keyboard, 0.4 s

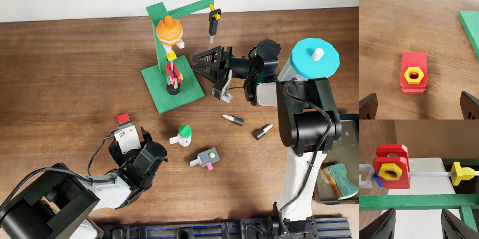R 37 715 446, -99 -1 12, 1 -100 1, 43. L -158 836 277, -28 49 82, 94 -4 35, 77. Camera 890, -1 93 36, 100 1 0

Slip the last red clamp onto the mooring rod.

R> x1 L> a1
